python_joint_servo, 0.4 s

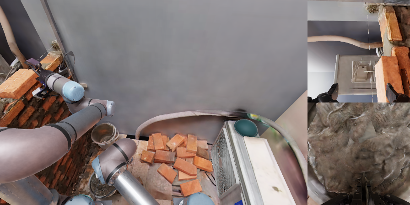R joints 136 -4 79 -163 -96 110, 350 270 155, 5 -11 -99, 89 45 -1, 11. L joints 81 -83 114 -210 -23 -91, 548 535 1090, 53 85 0, 0 0 -100, 88. Camera -100 -26 1534, 69 -5 -72, -4 -100 3
right.servo_j([2.372, -0.066, 1.386, -2.851, -1.671, 1.916])
right.gripper.move(0.011)
left.servo_j([1.413, -1.440, 1.996, -3.672, -0.408, -1.581])
left.gripper.move(0.088)

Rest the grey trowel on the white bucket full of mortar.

right.servo_j([2.375, -0.065, 1.386, -2.851, -1.671, 1.918])
right.gripper.move(0.040)
left.gripper.move(0.087)
